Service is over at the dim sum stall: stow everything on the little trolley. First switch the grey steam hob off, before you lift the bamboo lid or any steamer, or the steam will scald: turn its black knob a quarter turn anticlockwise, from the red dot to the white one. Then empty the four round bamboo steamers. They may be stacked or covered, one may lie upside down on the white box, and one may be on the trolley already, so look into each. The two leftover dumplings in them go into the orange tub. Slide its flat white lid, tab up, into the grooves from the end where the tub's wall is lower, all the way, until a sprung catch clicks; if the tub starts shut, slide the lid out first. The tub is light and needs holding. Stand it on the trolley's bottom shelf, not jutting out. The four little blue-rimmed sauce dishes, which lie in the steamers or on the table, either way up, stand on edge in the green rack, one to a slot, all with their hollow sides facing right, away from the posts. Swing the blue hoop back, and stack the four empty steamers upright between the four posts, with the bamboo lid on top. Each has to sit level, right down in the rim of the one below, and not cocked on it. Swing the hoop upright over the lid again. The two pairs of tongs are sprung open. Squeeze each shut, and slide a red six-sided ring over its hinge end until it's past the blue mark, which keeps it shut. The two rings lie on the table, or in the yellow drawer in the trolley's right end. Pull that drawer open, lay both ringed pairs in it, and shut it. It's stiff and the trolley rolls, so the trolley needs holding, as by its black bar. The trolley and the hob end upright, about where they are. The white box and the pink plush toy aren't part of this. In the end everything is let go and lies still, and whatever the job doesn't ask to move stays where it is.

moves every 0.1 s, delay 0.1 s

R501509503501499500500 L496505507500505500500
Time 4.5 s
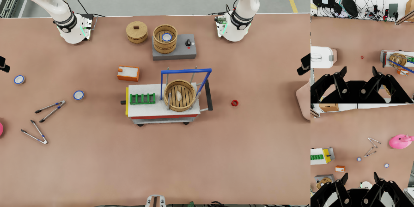C570 R363620326501599512400501501089e359564436 L609616316497600498400496495089e620564436

R502518505503499500500 L492510514500511500500
R504531509504497501500 L486518524500518500500
R506540510505496501500 L482522533499523500500
R507545512506495501500 L479524540498525500500
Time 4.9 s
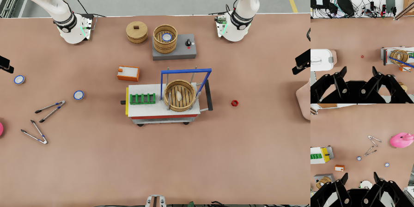C570 R363625328501599515400501501089e359564436 L608619318497600499400497506089e620564437

R507547513506495501500 L478524545498527500500
R506546513506495502500 L478524547497527501500
R505545513505495502500 L478524547497527501500
R504545514505494502494 L479525546497527501460
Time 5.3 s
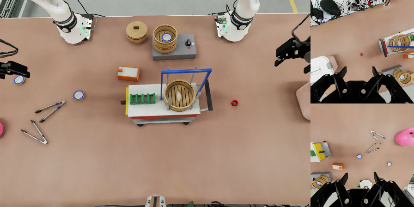C570 R366639331500597522400501498089e359565435 L602627328497600500406498533089e619562447

R503544514505494502494 L479525546498527501460
R503544514505494503495 L479525545498527501460
R502544513505494503500 L479525544498527502463
R502545513505493503500 L479525543497527502479
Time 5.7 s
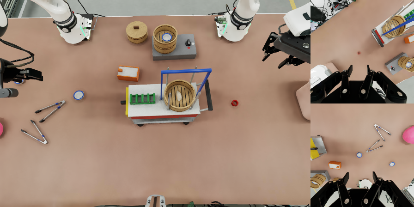C570 R369653335499596529400501495083e360565433 L596635339498600501418498558052e619561457

R502545513505493503500 L479525543497528502485
R502545512505493503500 L479524543497528502500
R502545512506494503500 L479524543497527502500
R502544512506494503500 L479523543497527502500
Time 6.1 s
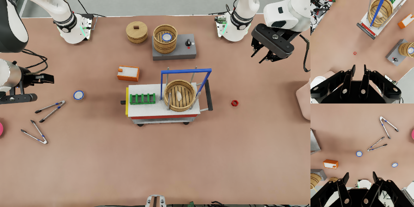C570 R371667340497594535400500490084e361567429 L590643350498600501438497578034e620562465

R501544512506493503500 L479523542497527502500
R501545511505493502500 L479523542498527502500
R501545511505493502500 L478523542498528502500
R502545512505493502500 L478524541497528502500
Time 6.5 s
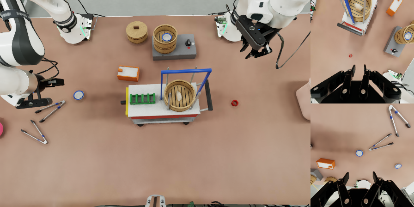C570 R372680344494591541401500486084e362569424 L584651361498600502462497592034e622563473

R502544512505493503500 L478524541497528502500
R502544512506493503500 L479523542497527502500
R502544512506493503500 L480523542497527502500
R502545511506494502500 L480522541497527502500
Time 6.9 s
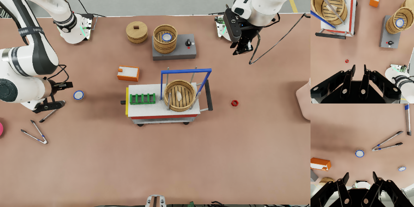C570 R374694348492588547402500482084e363573418 L578659372499600502489497599034e625564478

R502545510505494502500 L480522541497527502500
R502545510505493502500 L480522541498527503500
R502544511505493502500 L479523541498528503500
R501538510505494502500 L480523540498528503500
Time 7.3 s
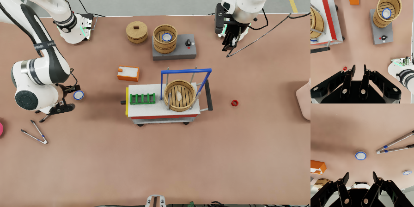C570 R376708352489584553402500479084e365578410 L572667383500600503517498599034e629565482

R501532507504494502500 L480523540498528503500
R499519503502495501500 L480522540498527502500
R498509498500496501500 L480522540498527502500
R497501495499497501500 L480522539498527503500
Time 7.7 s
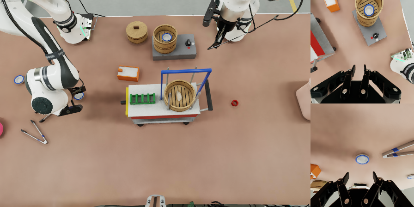C570 R377718355487581557403501476084e366582405 L566675394501600503544497590034e633566482

R497497494499497501500 L480522539498528503500
R497497494499497501500 L480522539498528503500
R497497495499497501500 L480522539498527503500
R498497496 L480523539498527503500
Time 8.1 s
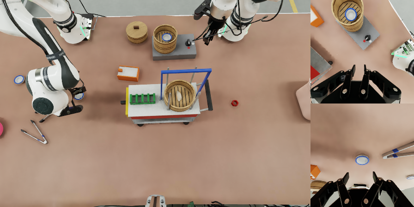C570 R377718355486582556403500475084e366583405 L560683404501600502567498574034e636566481

R499498498 L480523539499527502500
L480524539499528502500
L479525538500528502500
L478527538500528501500
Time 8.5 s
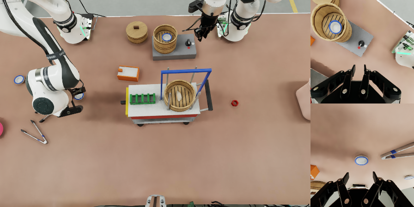C570 R377718354485582555404500474084e366583405 L555689415501600500585500552034e638566479

L479527536501526501500
L483521528501519501500
L485519524501517501500
L487516521501515501500
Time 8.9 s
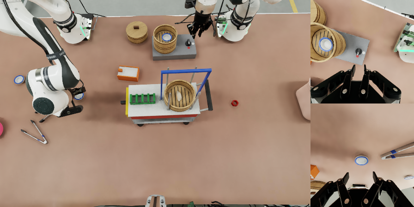C570 R377718354485582555404500473084e366583405 L549696424500600499595500530034e637565474

L489514520501514501500
L490513519501512501500
L492510516501509501500
L493509514501508501500
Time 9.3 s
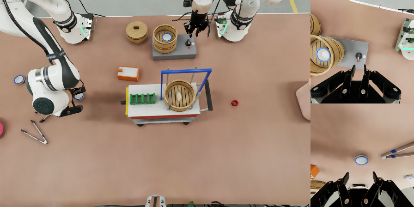C570 R377717354484582555404500473084e366583405 L547700429501600499598500518034e633563471

L494507512501507501500
L494507512501507501500
L494507512501507501500
L493507512501507501500
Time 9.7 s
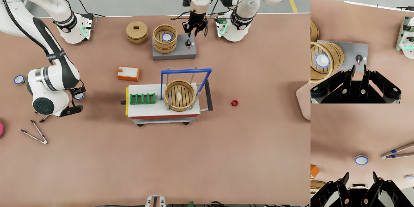C570 R377717354484582555404500473084e366583405 L545702431501600499599499512034e631563469

L494506511501506501500
L495504509501504501500
L496503507501503501500
L496501505
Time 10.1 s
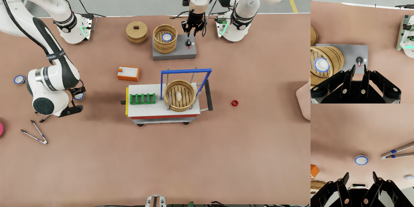C570 R377717354484582555404500473084e366583405 L545703433501600499600499507034e630562468

L496501505
L497500505
L497501505
L498501503
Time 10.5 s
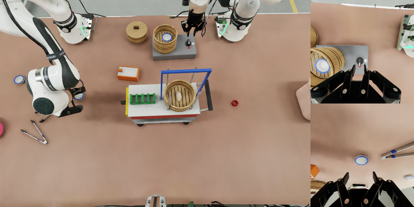C570 R377717354484582555404500473084e366583405 L544703434500600499600500506034e630562468

hold
hold
hold
hold
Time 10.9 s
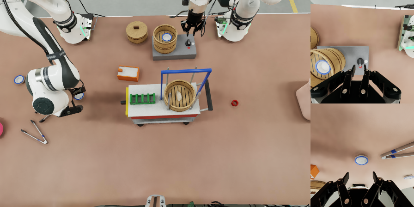C570 R377717354484582555404500473084e366583405 L544704434500600500600500505034e629562468

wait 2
R499506501 L499506499
R499513501 L497513498
R498522501 L496521497500501500500
R498529502 L497527497
R498528501 L499523497
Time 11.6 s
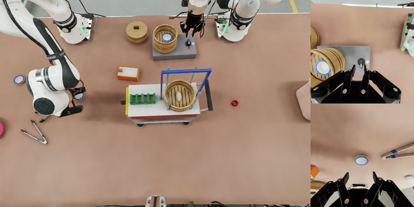C570 R377719354485582556404500473084e366583404 L542706434499600500600501505034e626562466

R498528501 L501522497
R498526500 L501518496
R498524499 L501515495
R499521499 L501513495
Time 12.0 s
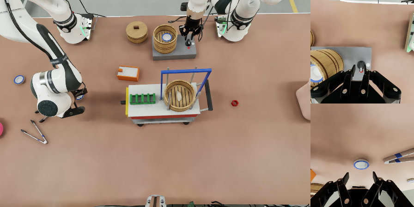C570 R376724355485581556404500474084e367586401 L542713435499600501600501505034e618561461

R499520499 L501511495
R499519498 L502510495
R499519498 L502510495
R499519498 L502510495
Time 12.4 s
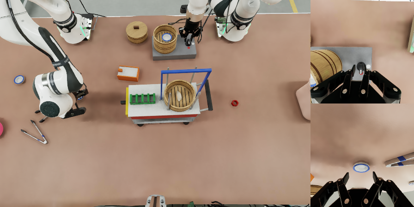C570 R376728355485581556404500473084e367587400 L542716435499600501600501505034e614561459

R499516498 L501508495
R499513498 L501505496
R499511497 L501503496
R499510497 L500501496
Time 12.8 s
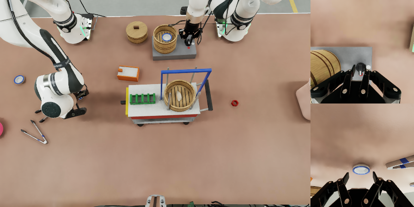C570 R376730355485581556404500473084e367588399 L542718434499600501600501504034e611562457

R499508498 L500500496
R500506499 L500499496
R500503499 L500499497
L500499498
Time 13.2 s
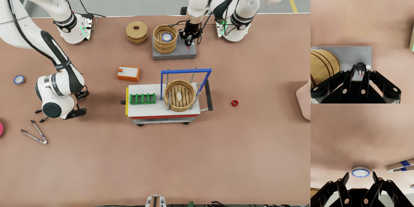C570 R376732355485582556404500473084e367589398 L543719434500600500600500504034e610562457

hold
hold
hold
hold
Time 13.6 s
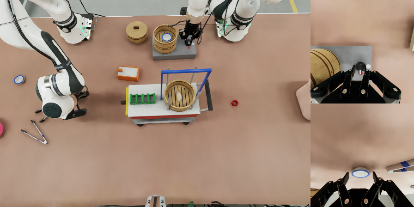C570 R376732354485582555404500473084e367589398 L542719433500600500600500504034e610562457

hold
hold
R500500501500500500460 L500500500500501500466
R500500501500500500460 L500500500500501500466
R500500501500500500460 L500500500500501500467
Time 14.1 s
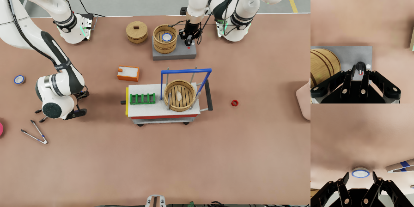C570 R376732354485582555404500473075e367589398 L543719433500600500600500504024e610562457

R500500501500500500460 L499500500500501500484
R500500501500500500460 L498499500500501500487
R500500501500500500460 L498499500500501500487
R500500501500500500460 L498499500500501500487
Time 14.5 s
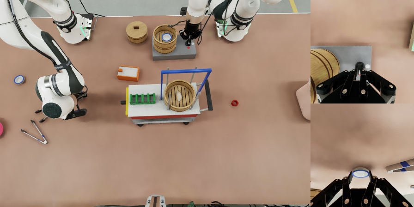C570 R376732354485582555404500473060e367589398 L543719433500600500600500504013e610562457

L498499500
L498499500
L498499500
L498499500
L498499500
L498499500
R500490501 L498499500500492500490
R500480501 L498499500500484500490
R506466500499499498490 L498499500500472501490
R511454497497497496490 L498499500500463501490
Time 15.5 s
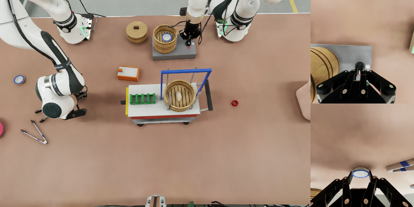C570 R376731354485582555404500473060e367589399 L543719433501600500599499512013e610562457

R515449497496496495490 L498499500500461501490
R524449497494494491490 L498499500500456501490
R530453498493492488490 L499499500500452501490
R530462501493492487490 L499499500501455501490
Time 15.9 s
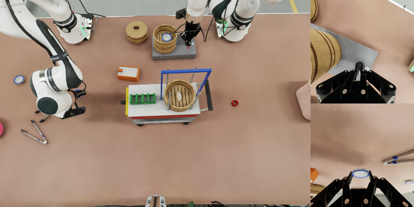C570 R380720351484585550405501470060e367583404 L543719433501600499587500549013e610562458

R533465501492492485490 L499499500501453501490
R536466499491492483490 L499499500501450501490
R533470500492492484490 L499499501501454501490
R534467499492492483490 L499499501501456501490
